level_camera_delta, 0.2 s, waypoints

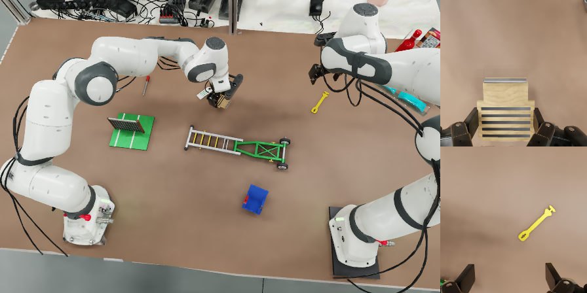R 421 930 682, 1 100 0, 98 -1 19, 88. L 5 1119 707, 5 100 -6, -51 -3 -86, 70. Camera 1162, 1 92 39, 100 -1 0

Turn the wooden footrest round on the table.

R500500500500500500501 L494505500499538496459
